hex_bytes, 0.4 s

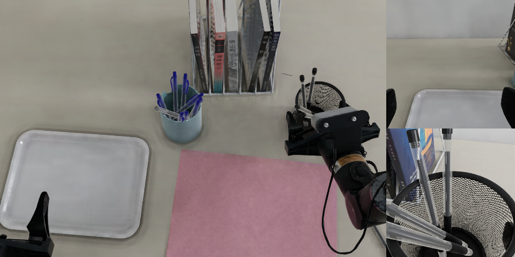R 213 796 378, -18 41 89, 98 0 20, 96. L -288 670 181, 6 26 96, 100 0 -6, 100. Camera 853, -2 92 40, 100 2 0

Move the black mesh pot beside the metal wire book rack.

7FC7F87FE805811804354800800800800800800000
